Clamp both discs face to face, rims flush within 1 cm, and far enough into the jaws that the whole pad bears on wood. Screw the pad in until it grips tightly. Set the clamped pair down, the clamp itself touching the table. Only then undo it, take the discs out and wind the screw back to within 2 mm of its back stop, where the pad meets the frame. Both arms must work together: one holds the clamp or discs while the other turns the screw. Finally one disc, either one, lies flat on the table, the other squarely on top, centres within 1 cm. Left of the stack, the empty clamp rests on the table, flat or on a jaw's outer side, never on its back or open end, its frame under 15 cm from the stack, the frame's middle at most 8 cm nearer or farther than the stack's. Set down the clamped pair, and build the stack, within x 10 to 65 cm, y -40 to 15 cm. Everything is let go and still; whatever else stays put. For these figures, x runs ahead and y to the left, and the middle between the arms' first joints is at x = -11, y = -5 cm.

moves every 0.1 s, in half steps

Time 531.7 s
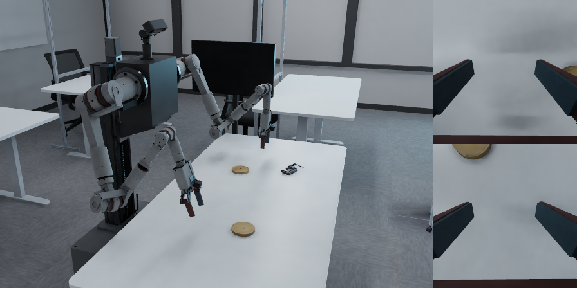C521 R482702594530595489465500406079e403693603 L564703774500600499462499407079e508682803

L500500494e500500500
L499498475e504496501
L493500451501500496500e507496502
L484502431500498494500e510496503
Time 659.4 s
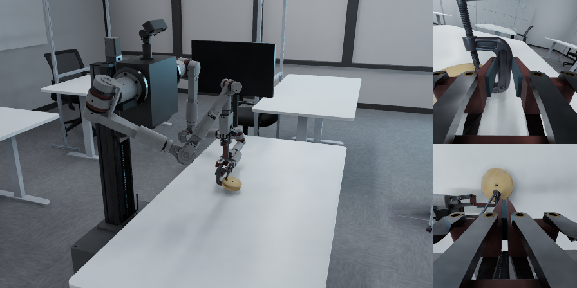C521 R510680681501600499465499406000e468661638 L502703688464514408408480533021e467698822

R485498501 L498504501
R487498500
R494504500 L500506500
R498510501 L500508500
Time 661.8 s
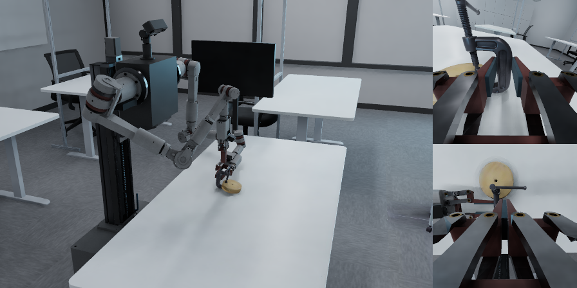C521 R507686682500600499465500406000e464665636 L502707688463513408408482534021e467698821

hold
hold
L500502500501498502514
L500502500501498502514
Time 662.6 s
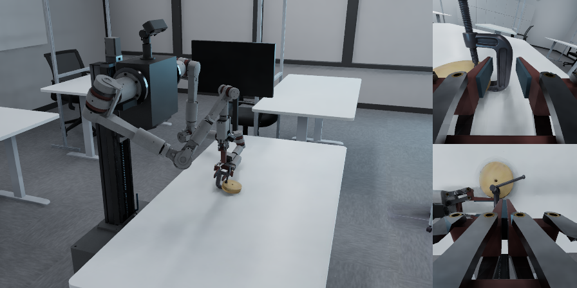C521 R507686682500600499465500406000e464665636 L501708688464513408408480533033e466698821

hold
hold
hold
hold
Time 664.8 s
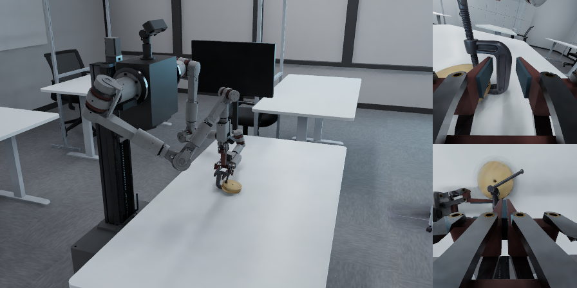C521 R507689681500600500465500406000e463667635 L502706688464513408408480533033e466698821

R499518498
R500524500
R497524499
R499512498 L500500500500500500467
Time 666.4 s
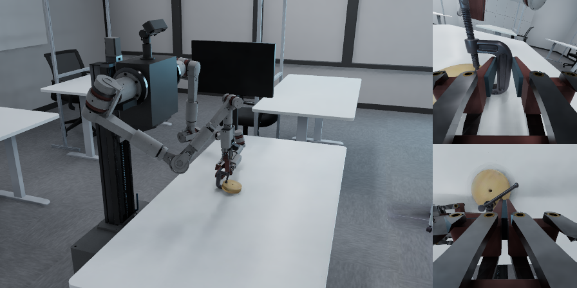C521 R512695677500600499465499406000e462668632 L502706688464513408408480533022e466698821

R525504499 L500506500
R525504499 L500506500
R522502509 L501506502
R519502517 L501506502
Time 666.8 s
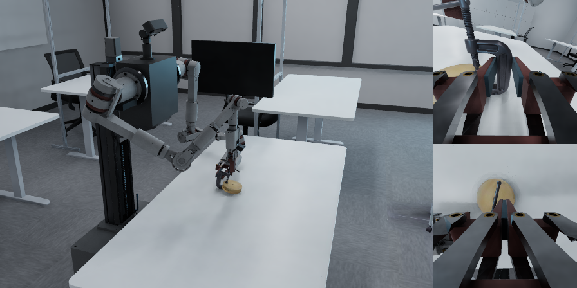C521 R518696678500600499465500406000e464666632 L502706687464512408408480533022e466698821

R518502519 L500506500
R518500519 L500506500
R510498522 L500504500
R501498527
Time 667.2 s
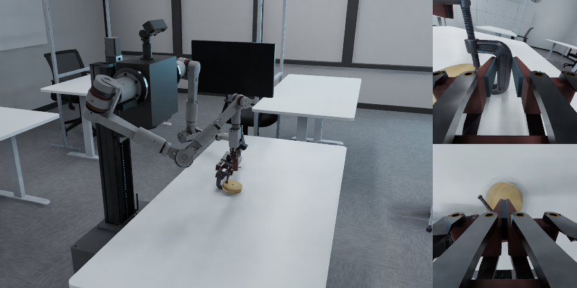C521 R521696682501600499465499406000e466664636 L502706687464512407408481533022e466698821

R500498530 L500504500
R501498525 L501504502
R493496522
R482496521 L500504500
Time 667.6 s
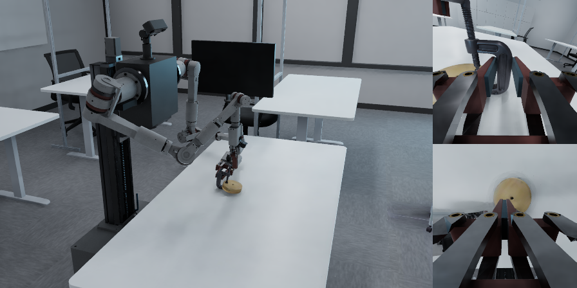C521 R520695687501600499465499406000e466663639 L502706687464512407408481533022e466698821

R480496522 L500504500
R483496519 L501504502
R480496509 L501504502
R474496503 L500504500
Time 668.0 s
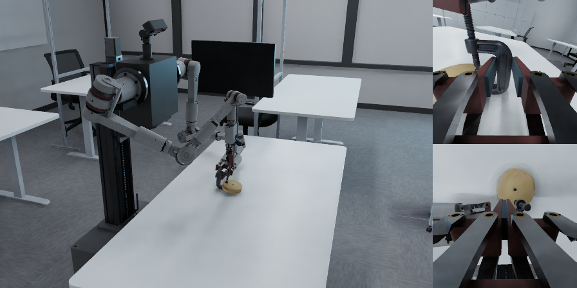C521 R516694690501600499465499406000e465664641 L502706687464512407408481534022e466698821

R473494501 L502504499
R475496503
R478498493 L501504502
R479498484 L501504502
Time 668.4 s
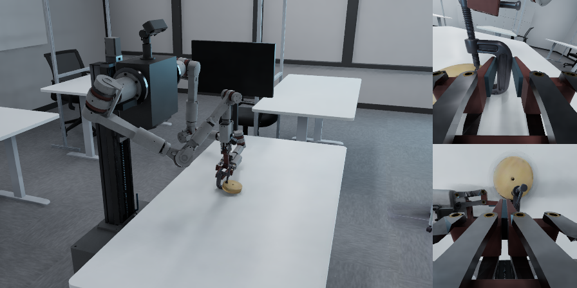C521 R510693690501600499466499406000e463666641 L502706687464512408408481534022e467698820

R482498481
R483498483e499504479
R490500478e499502475
R498502471
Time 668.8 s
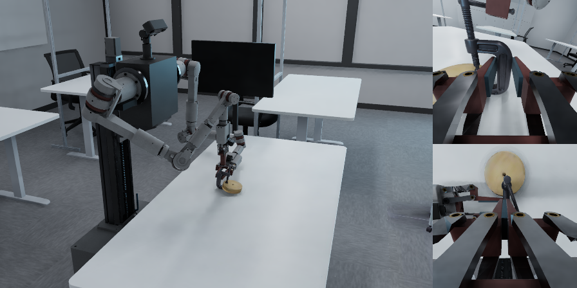C521 R507693686500600500465500406000e462668637 L502706687464512408408481534022e467698820

R498502471
R499502475
R509502478
R516504479
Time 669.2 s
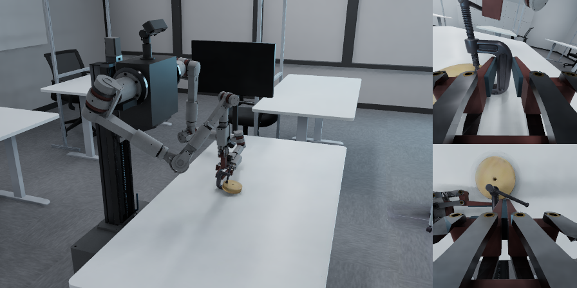C521 R508693681501600499466499406000e462668633 L502706687464512407408481533022e467698820

R518504479
R517504481
R519504489
R524504496
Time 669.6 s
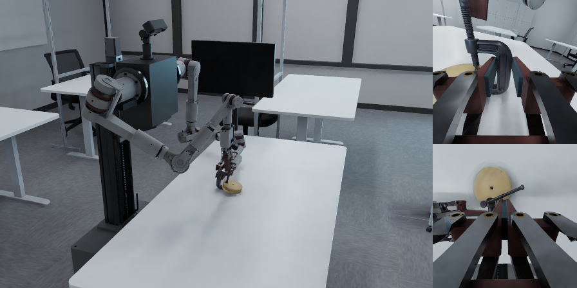C521 R512694678500600499466500406000e463667630 L502706687464512407408480533022e467698820

R527504499
R525504499
R522502507
R521502516
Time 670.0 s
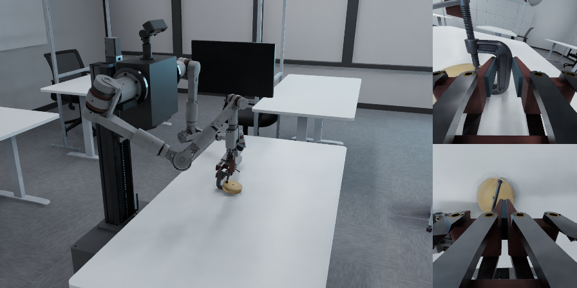C521 R518695678500600499465500406000e465665631 L502706687464512407408480533022e467698821

R520502520
R517502517
R510500522
R503498526
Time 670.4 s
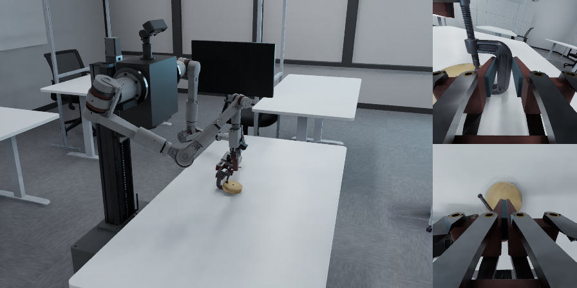C521 R521696682500600499465499406000e467663634 L502706687464512407408481533022e467698821

R500498530
R501498527
R493496522
R484494521
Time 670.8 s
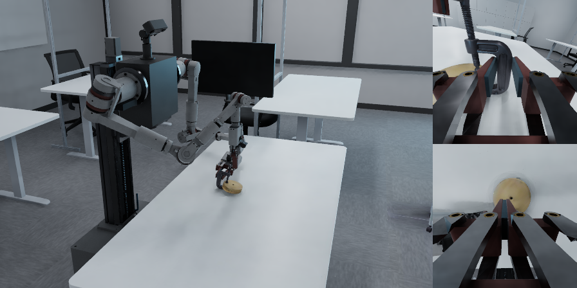C521 R520695687501600499465499406000e467662638 L502706687464512407408481533022e467698821

R482496521
R484496521
R479494512
R474494505
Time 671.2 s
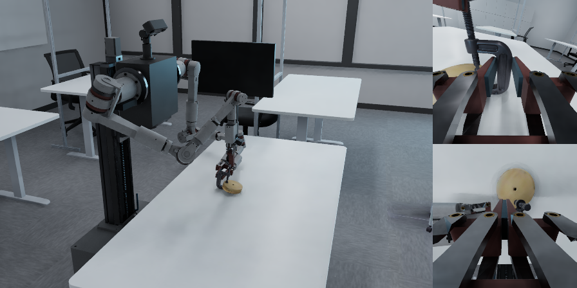C521 R516694690501600499465499406000e466663640 L502706687464512407408481534022e467698821

R473496501
R477496500
R478498493
R480498486
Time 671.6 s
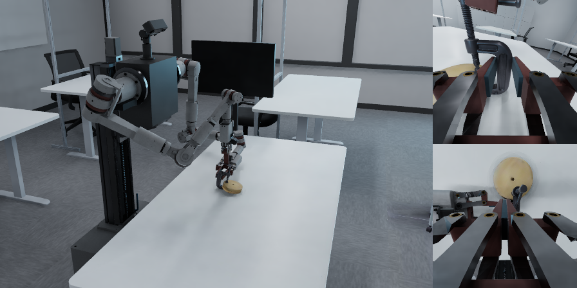C521 R510693690501600499466499406000e464665640 L502706687464512407408481534022e467698821

R481498482
R481498483
R489500481
R497500474
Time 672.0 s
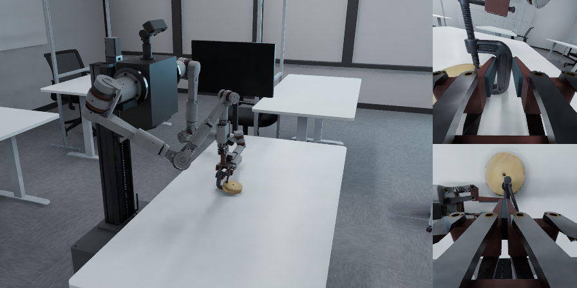C521 R507693686501600499466500406000e463667637 L502706687464512407408481534022e467698821

R498502471
R499502473
R506502476
R516504479
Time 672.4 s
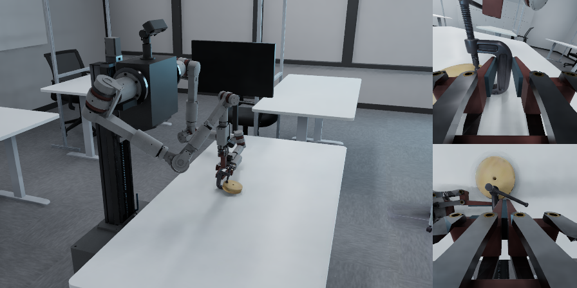C521 R508693681501600499466499406000e462668633 L502706687464512407408481533022e467698821

R518504479
R516504479
R519504489
R526504495
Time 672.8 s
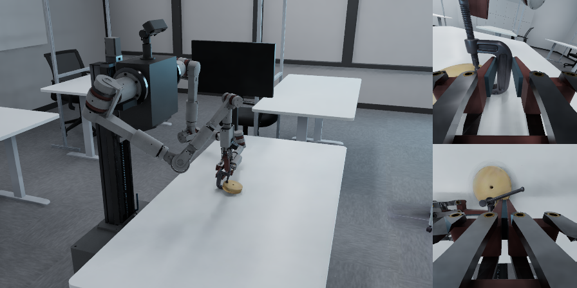C521 R512694678500600499466500406000e463667630 L502706687464512407408481533022e467698821

R527504499
R523504500
R522504507
R520502514
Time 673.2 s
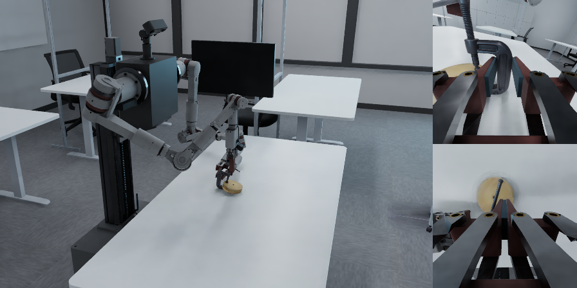C521 R517695678500600499465500406000e465665631 L502706687464512407408481533022e467698821

R519502518
R519502517
R511500519
R505498526
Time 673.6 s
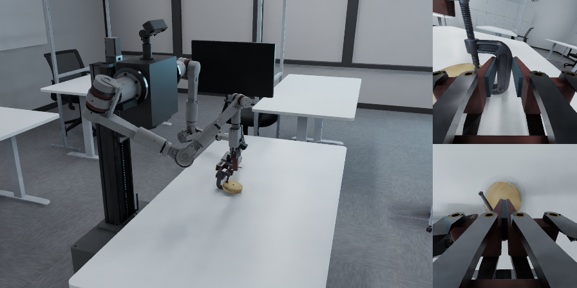C521 R521695682500600499465499406000e467663634 L502706687464512407408481533022e467698821

R502498529
R501498527
R494496524
R485494523
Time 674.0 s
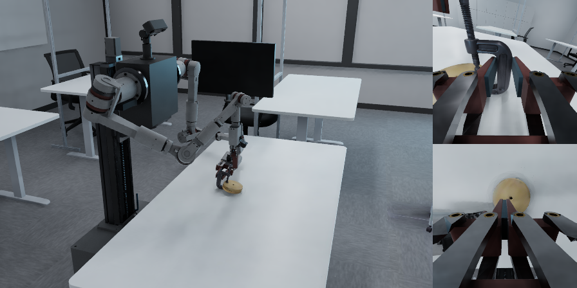C521 R520695687501600499465499406000e467662638 L502706687464512407408481533022e467698821

R483494523e494506524
R484496521
R479496514
R474494505 Le507498508
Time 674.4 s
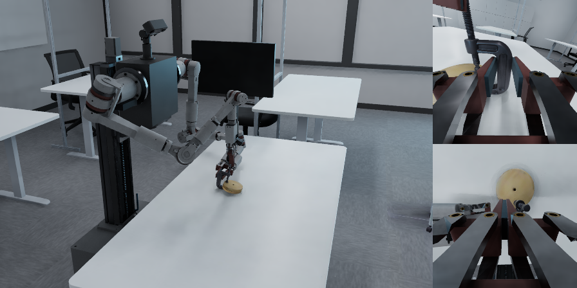C521 R516694690501600499465499406000e466663641 L502706687464512407408481534022e467698821

R474494503 Le507498508
R475496503
R478498493
R478498487
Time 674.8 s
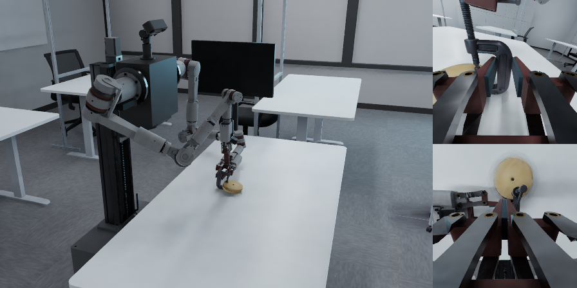C521 R511693691501600499466499406000e464665641 L502706687464512407408481533022e467698821

R479498482
R481498483
R491500480
R496500476
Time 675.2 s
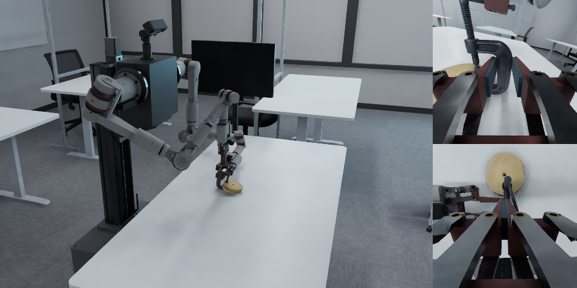C521 R507692686501600499466500406000e462668638 L502706687464512407408481533022e467698821

R496502472
R497502474e501500472
R506502476e504496475
R515504477
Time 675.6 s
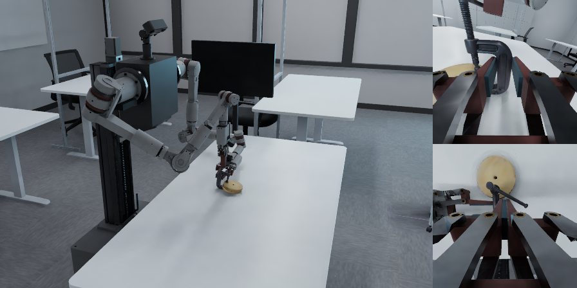C521 R508693681501600499466500406000e462668633 L502706687464512407408481533022e467698821

R518504479
R516504479
R519504487
R524504496
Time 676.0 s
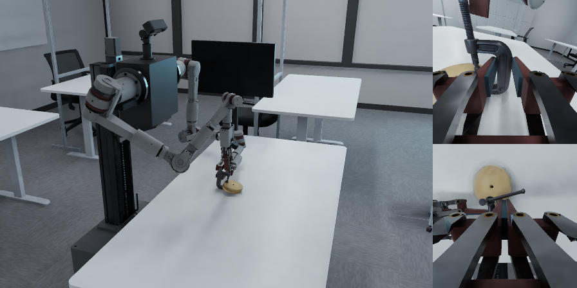C521 R512694678500600499466500406000e463667630 L502706687464512407408481533022e467698821

R526504497
R525504497
R523504504
R522502513
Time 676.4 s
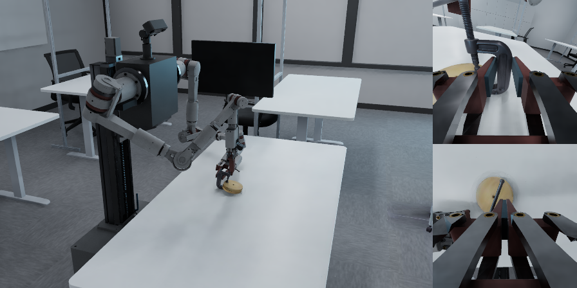C521 R517694677500600499465500406000e465665630 L502706687464512407408481533022e467698821

R521502518
R519502517
R509500520
R506498528
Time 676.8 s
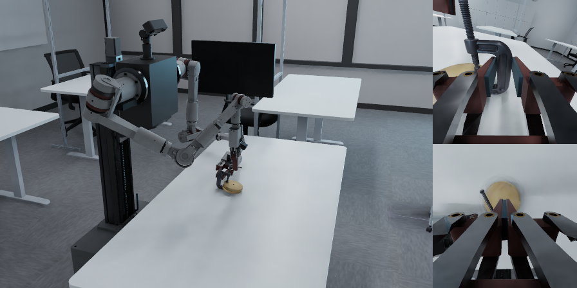C521 R521695681500600499465499406000e467663634 L502706687464512407408481533022e467698821

R505498530
R501498527
R494496524
R487494522
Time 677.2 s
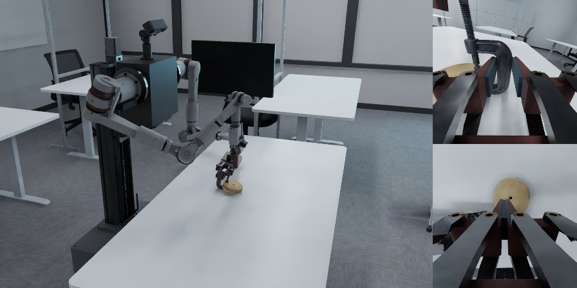C521 R521694687501600499465499406000e467662638 L502706687464512407408481533022e467698821

R483496523e494506524
R484496521e494506524
R479494514
R475494507
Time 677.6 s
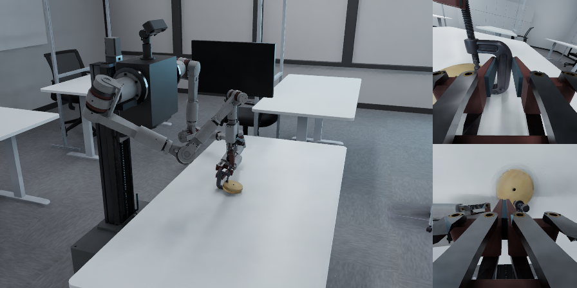C521 R516693690501600499465499406000e466663641 L502706687464512407408481534022e467698821

R474496505
R475496503
R476496494
R478498487
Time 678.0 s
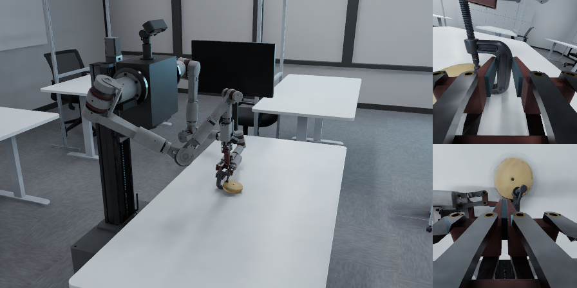C521 R511692690501600499466499406000e464665641 L502706687464512407408481533021e467698821

R479498484
R480498486
R489500481
R495502474
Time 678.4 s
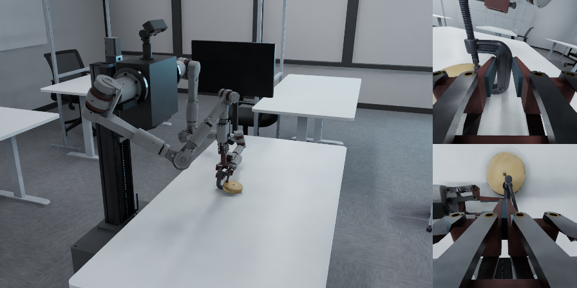C521 R507692687501600499466500406000e463667638 L502706687464512407408481533021e467698821

R496500472e500500470
R497500474e501500472
R506502475
R515504477
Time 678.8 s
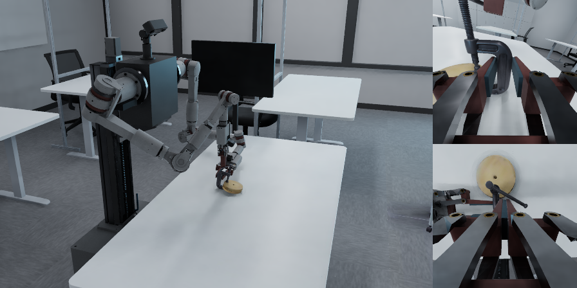C521 R508692681500600499466499406000e462668633 L502706687464512407408481533021e467698821

R515504477
R513504478
R509502488
R511502496
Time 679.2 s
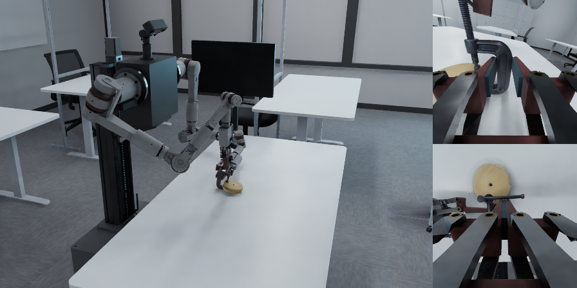C521 R510693678500600499465499406000e463667631 L502706687464512407408481533021e467698821

R516504498
R518504498
R516502496
R514502497
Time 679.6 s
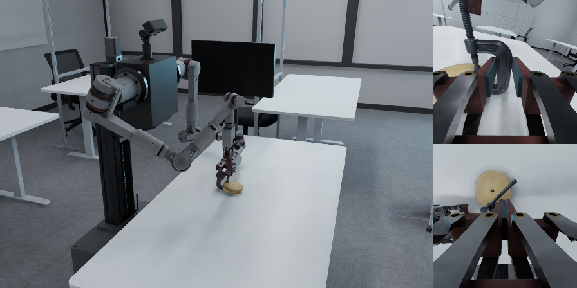C521 R514693677500600500465500406000e464666630 L502706687464512407408481533021e467698821

R512502498
R510502498
R508502504
R508500505
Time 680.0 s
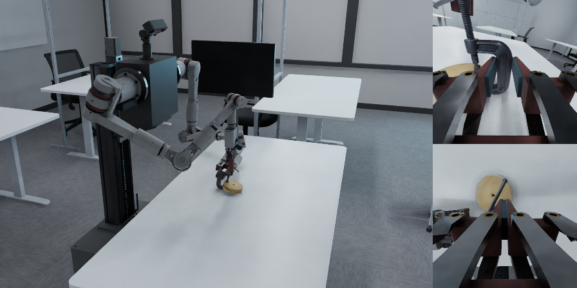C521 R516694677500600499465500406000e465665630 L502706687464512407408481533021e467698821

R506500506
R506500504e501500515
R506500504e499500515
R505500507
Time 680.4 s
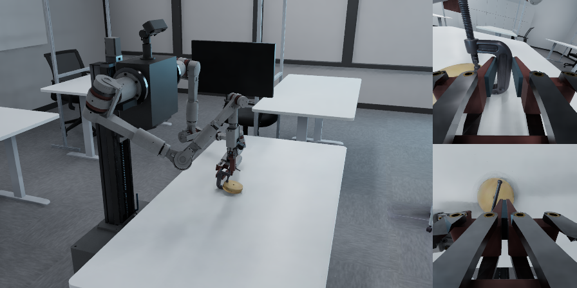C521 R518694678501600499465499406000e465665632 L502706687464512407408481533021e467698821

R504500505
R503500503
R503500503
R505500502
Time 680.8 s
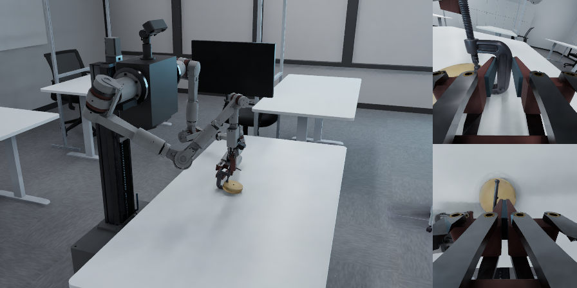C521 R518694678500600499465499406000e465664633 L502706687464512407408481533021e467698821

R505500502
R503500503
R504502505
R504502505
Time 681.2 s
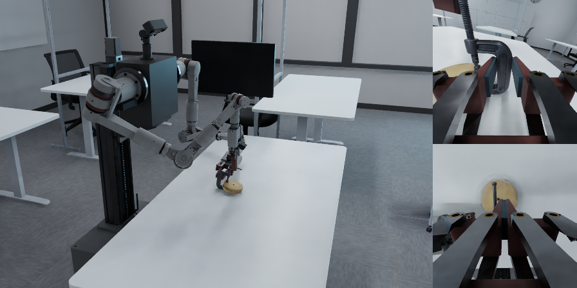C521 R519694679500600499465499406000e466664633 L502706687464512407408481533021e467698821

R503500503
R503500503
R503500503
R503500503
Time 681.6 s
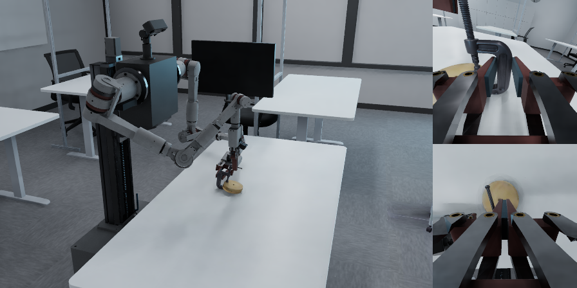C521 R520694680500600499465500406000e466664634 L502706687464512407408481533021e467698821

hold
hold
hold
hold
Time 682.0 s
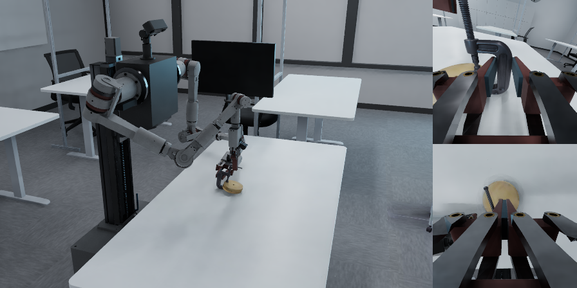C521 R520694680500600499465500406000e466663634 L502706687464512407408481533021e467698821

R502498512
R504498524
R504498528
R503498526
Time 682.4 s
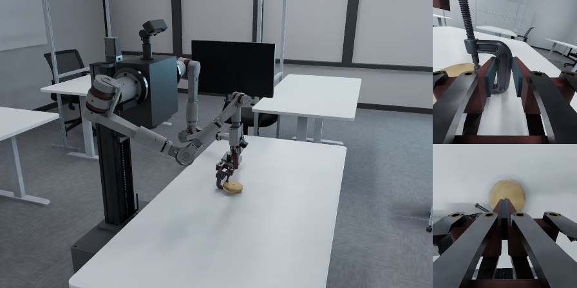C521 R521694684501600499465499406000e467662637 L502706687464512407408481533021e467698821

R494498524
R487496522
R485496523
R485496523
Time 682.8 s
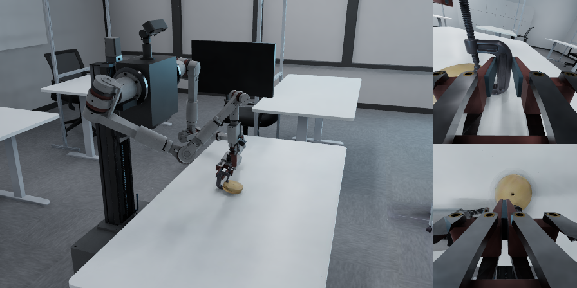C521 R519693689501600499465499406000e467662640 L502706687464512407408482533021e467698821

R481496513
R475494507
R474494505
R476496504
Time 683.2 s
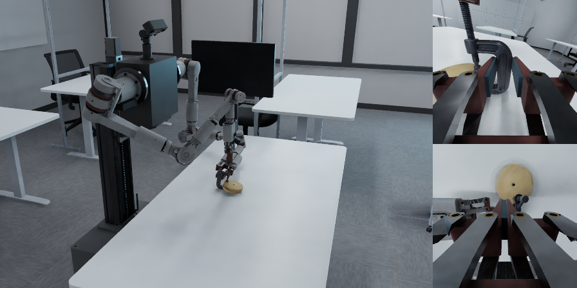C521 R515692690501600499465499406000e466664642 L502706687464512407408481533021e467698821

R477498496
R478498487
R479496484
R479498484
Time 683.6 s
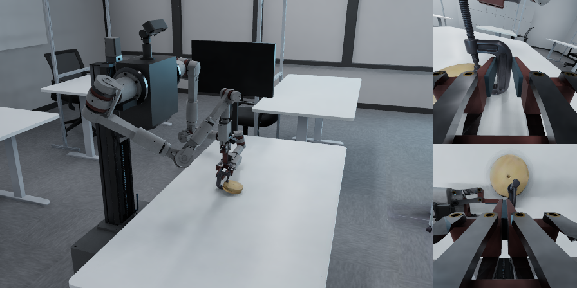C521 R509691689501600499466499406000e464666640 L502706687464512407408481533021e467698821

R487500481
R495502474
R496502472e500500470
R495500474e501500472
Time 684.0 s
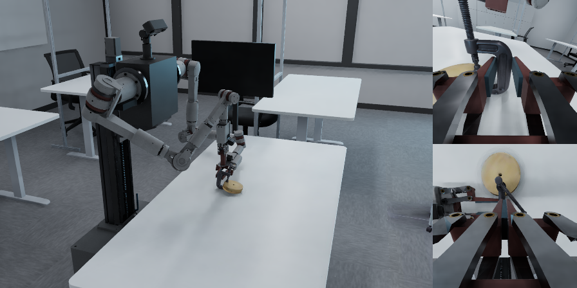C521 R507692684500600500465500406000e463668636 L502706687464512407408481533021e467698821

R504502475
R513504478
R517504477
R515504477
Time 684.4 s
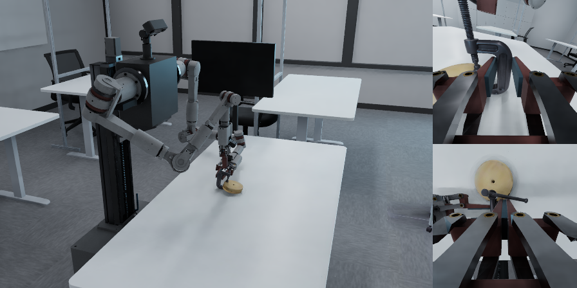C521 R509692679501600499465499406000e463667632 L502706687464512407408481533021e467698821

R518504485
R523504492
R526506495
R526504495
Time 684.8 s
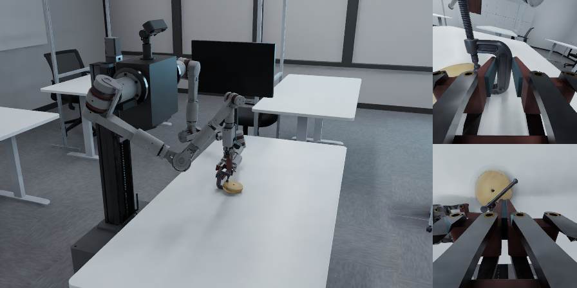C521 R514693677500600500465500406000e464666631 L502706687464512407408481533021e467698821

R523502504
R522504513
R523504515
R520502514
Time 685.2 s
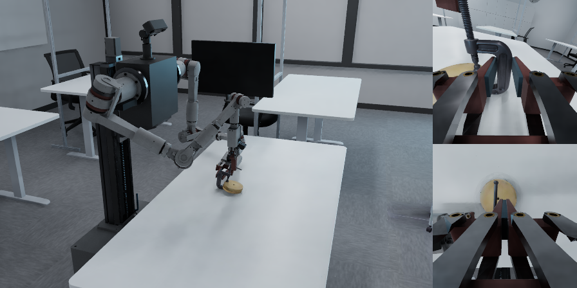C521 R519694679500600499465500406000e466663632 L502706687464512407408481533021e467698821

R511500519
R507498525
R506498528e503496531
R503498526e502496529
